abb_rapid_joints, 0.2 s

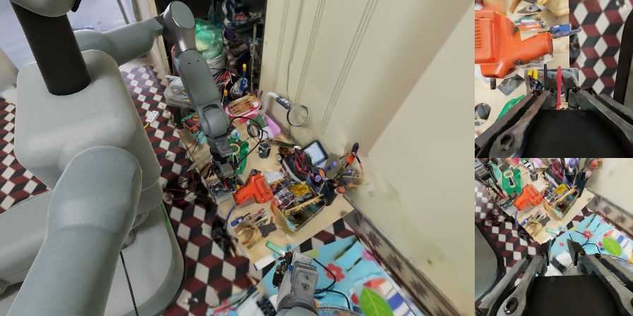R joints 4 -23 -68 112 51 -8 -40, 305 -406 256, 42 44 -80, 72 -69 0, 32. L joints -25 -63 99 -110 -70 40 2, 300 -3 110, -2 -25 -97, -100 2 2, 10. Camera 92 -487 955, 30 54 -79, 88 -47 1
T_ROB_R: MoveAbsJ [4.4,-22.7,-67.7,112.1,50.9,-8.5,-39.7], vmax, fine, tool0;
T_ROB_R: g_MoveTo 32.5;
T_ROB_L: MoveAbsJ [-25.1,-63.1,98.6,-110.0,-70.2,39.6,1.8], vmax, fine, tool0;
T_ROB_L: g_MoveTo 10.2;

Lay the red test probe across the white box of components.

T_ROB_R: g_MoveTo 34.0;
T_ROB_L: MoveAbsJ [-25.4,-65.6,101.4,-109.0,-72.4,37.6,-1.0], vmax, fine, tool0;
T_ROB_L: g_MoveTo 0.0;
